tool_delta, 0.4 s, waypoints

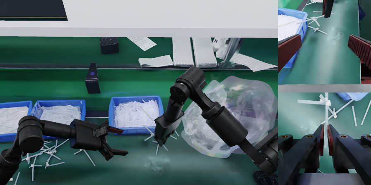R 88 868 442, -7 99 8, 77 1 64, 7. L -62 823 418, 75 65 17, 22 0 -98, 86. Camera 973, 0 78 63, 100 1 0

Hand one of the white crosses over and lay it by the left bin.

R504492510505500448496 L500499500501500500500
